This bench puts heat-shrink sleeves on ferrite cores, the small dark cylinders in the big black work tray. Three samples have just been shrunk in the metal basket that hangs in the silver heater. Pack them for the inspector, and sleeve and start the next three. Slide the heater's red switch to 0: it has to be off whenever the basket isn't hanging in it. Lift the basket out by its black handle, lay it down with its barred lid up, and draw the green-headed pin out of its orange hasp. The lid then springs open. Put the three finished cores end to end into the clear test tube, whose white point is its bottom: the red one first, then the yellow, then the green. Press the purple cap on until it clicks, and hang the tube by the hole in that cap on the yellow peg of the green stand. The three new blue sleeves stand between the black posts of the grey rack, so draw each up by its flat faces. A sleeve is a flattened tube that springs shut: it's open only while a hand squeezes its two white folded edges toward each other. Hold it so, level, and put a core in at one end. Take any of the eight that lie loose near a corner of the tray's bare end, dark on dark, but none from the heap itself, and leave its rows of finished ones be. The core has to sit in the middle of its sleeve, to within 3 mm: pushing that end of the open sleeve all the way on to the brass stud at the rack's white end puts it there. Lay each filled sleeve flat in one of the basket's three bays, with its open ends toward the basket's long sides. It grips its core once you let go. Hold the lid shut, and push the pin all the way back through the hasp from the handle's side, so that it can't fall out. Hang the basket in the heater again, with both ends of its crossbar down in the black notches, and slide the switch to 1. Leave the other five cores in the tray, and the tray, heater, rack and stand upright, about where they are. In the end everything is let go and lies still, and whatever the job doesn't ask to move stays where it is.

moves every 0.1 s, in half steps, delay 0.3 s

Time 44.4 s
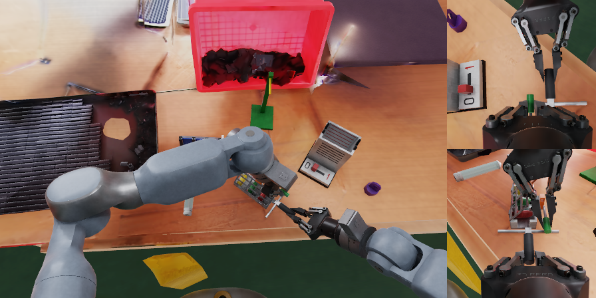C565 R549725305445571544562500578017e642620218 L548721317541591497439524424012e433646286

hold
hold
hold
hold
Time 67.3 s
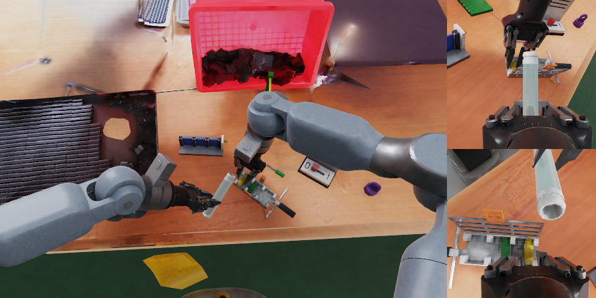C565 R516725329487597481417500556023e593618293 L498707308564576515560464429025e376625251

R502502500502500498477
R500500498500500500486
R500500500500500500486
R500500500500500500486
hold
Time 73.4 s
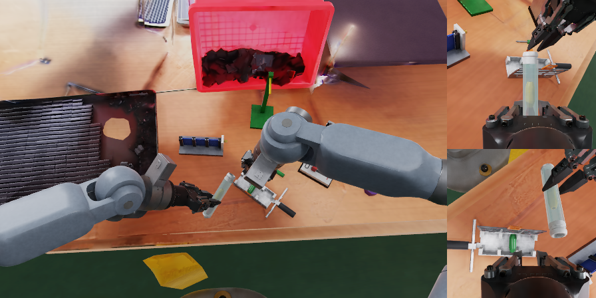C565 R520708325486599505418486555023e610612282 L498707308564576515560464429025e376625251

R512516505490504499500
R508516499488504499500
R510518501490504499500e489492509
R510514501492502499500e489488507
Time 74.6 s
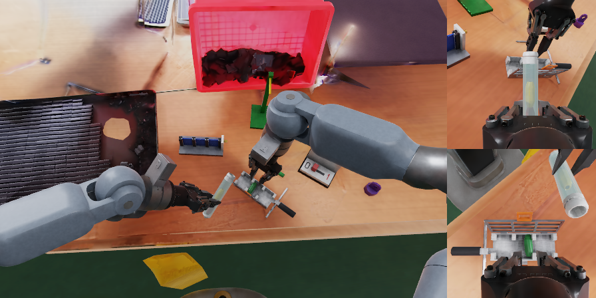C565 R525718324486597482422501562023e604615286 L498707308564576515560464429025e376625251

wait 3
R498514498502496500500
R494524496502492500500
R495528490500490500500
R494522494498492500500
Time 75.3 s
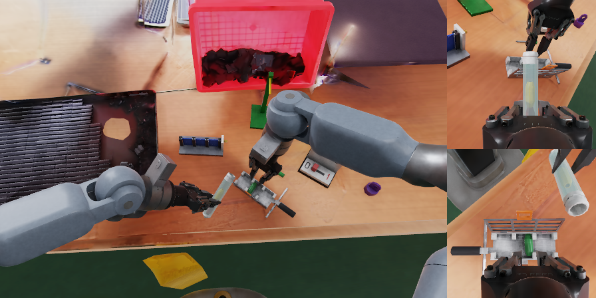C565 R525718325487598483421500562023e604614287 L498707308564576515560464429025e376625251

R500518498
R500516498
R500516496e494494504
R500516496e492492505
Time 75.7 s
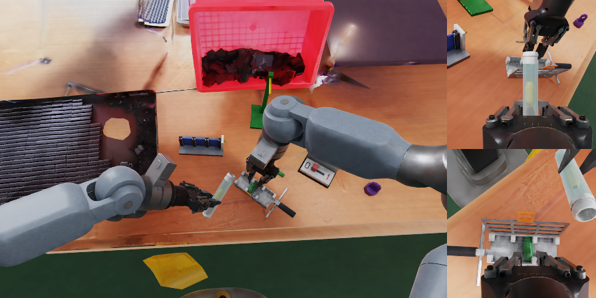C565 R524722323487597481418500557023e602615288 L498707308564576515560464429025e376625251

R500512498
R498512500
R498508500
R502506498
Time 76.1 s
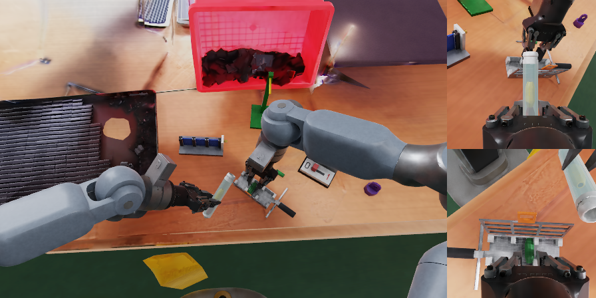C565 R524725323487597481418500557023e601615288 L498707308564576515560464429025e376625251

hold
hold
hold
hold
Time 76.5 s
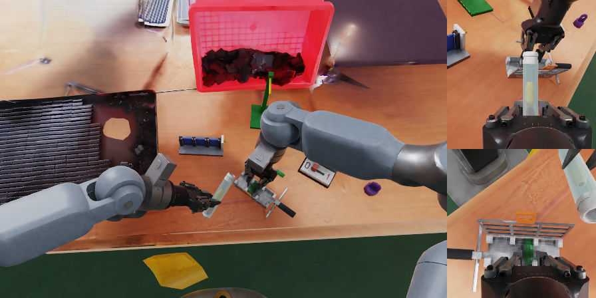C565 R524726322487597481418500557023e600615289 L498707308564576515560464429025e376625251

R502502500500500500477
R502500500500500500477
R500500500500500500485
R500500500500500500486
R500500500500498500486
hold
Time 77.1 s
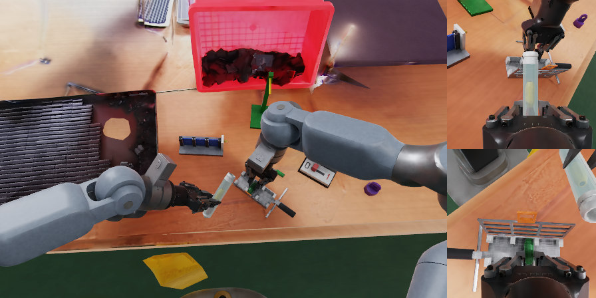C565 R524726322487597481418500557015e601616288 L498707308564576515560464429025e376625251

hold
R502468506504500500490
R503438514508500501490
R490422521522496502490
R477428516534494503490
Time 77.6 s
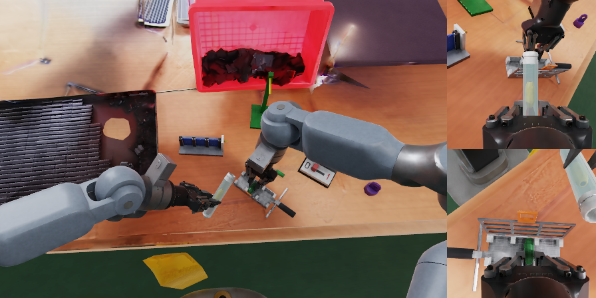C565 R524725322488598482418500557015e601615288 L498707308564576515560464429025e376625251

R471434508538492503490
R471436506538492503490
R471438506538492503490
R471438506538490503490e524490480
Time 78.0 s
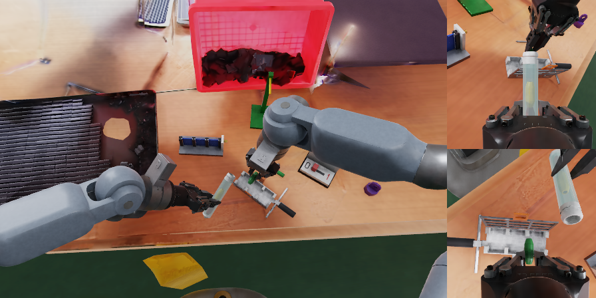C565 R523712327488599499417490555015e606608285 L498707308564576515560464429025e376625251

R471438506538490503490e521496482
R470440504538492503490
R474462494526494502490
R479484486514496501490
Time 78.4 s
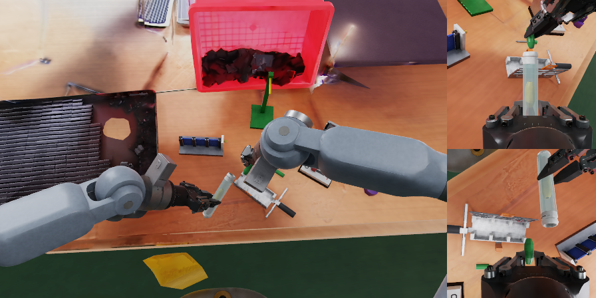C565 R518700331486595527415475546015e611604281 L498707308564576515560464429025e376625251

R487496487508498501490
R485496489506496500490
R487496491506496500490
R487496491508498501490
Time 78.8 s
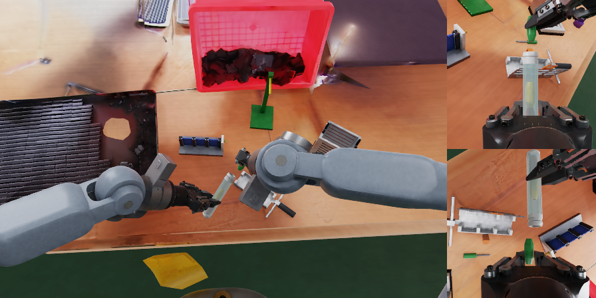C565 R514694330484589542414466539015e612603280 L498707308564576515560464429025e376625251

R489496491508498501490
R491498491
R496500496e502510498
Re504510498
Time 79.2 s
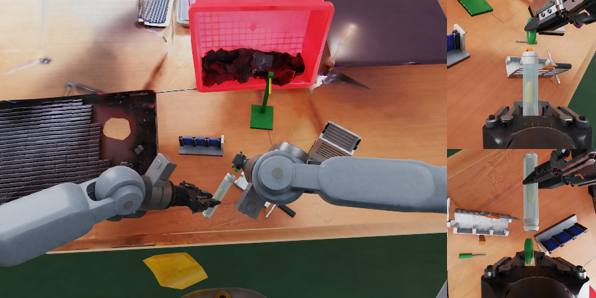C565 R512693329483587547414464536015e611603281 L498707308564576515560464429025e376625251

hold
hold
hold
hold
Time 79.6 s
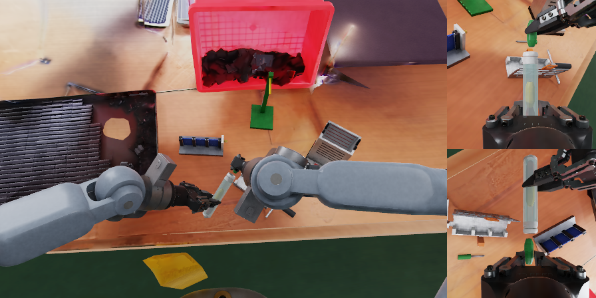C565 R512693329483587547414464535015e611604281 L498707308564576515560464429025e376625251

hold
R494504496498500502490
R491510491496500504490
R489514489
R491512489
R491510489
R494506494
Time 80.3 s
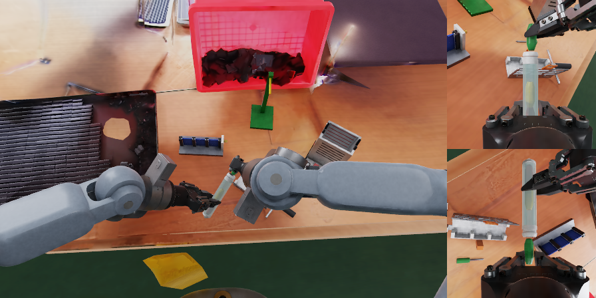C565 R510694327482587545414463536015e611605281 L498707308564576515560464429025e376625251

R494506494
R492506493e498520504
R491508489e498522504
R493508489
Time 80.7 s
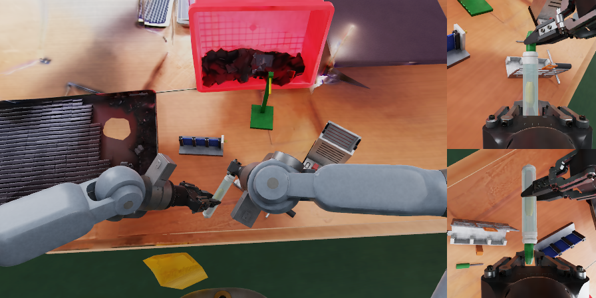C565 R509695326482587545414463536015e610606282 L498707308564576515560464429025e376625251

R496504494
hold
hold
hold
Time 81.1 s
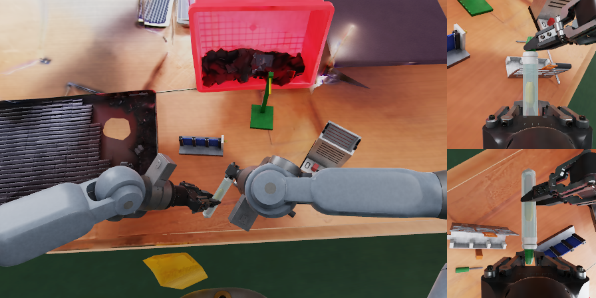C565 R508696325482587545414463536015e609608282 L498707308564576515560464429025e376625251

R500502500498500500540
R500500500498500500540
R500500502500500500537
R500500502500500500518
R500500502500500500506
hold
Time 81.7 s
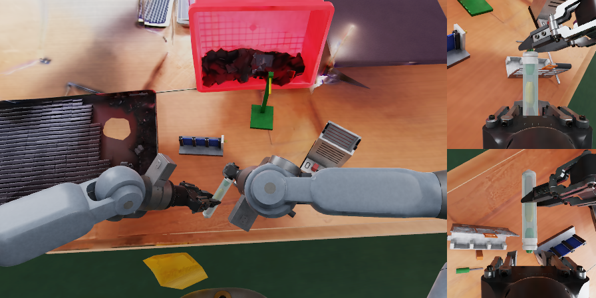C565 R508697324482588545414464536052e609608282 L498707308564576515560464429025e376625251

hold
hold
hold
R513480513
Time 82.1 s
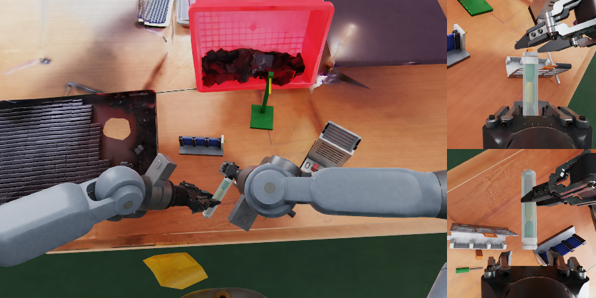C565 R508697325482587545414464536057e611608281 L498707308564576515560464429025e376625251

R528460526
R548438528501514512500
R557430510500526522500
R560438497500530526500
R553446492500528526500e569524413
R555468490500528526500e561530412
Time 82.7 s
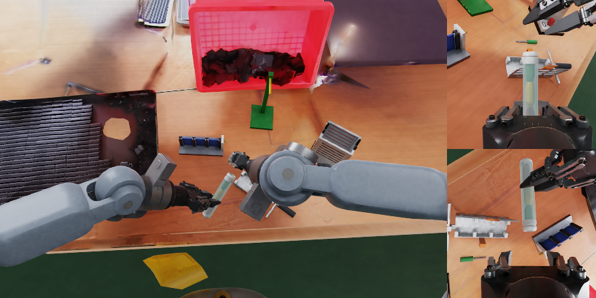C565 R516687328479587546421458544057e619607273 L498707308564576515560464429025e376625251

R555482488500528526500
R557496486498528526500
R555498488498528526500
R557504488498530526500
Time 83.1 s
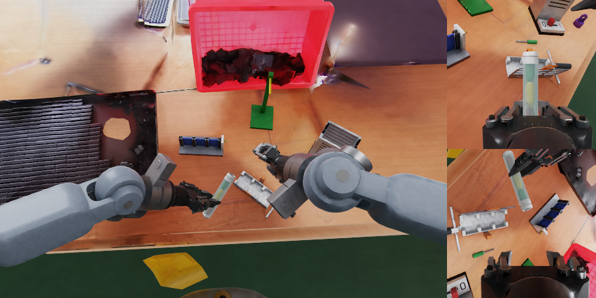C565 R527679327473582551441444558057e632610255 L498707308564576515560464429025e376625251

R557506488498530526500
R557510486498530524500
R557512488498528524500
R557516488498528526500
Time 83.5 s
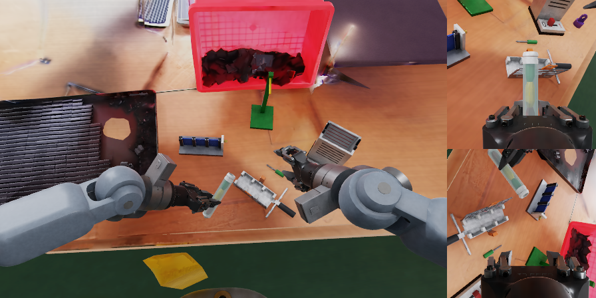C565 R537679326469577556463436567057e639612238 L498707308564576515560464429025e376625251

R559518488496530526500
R557518486496530526500
R557518488498528526500
R559522488498528524500
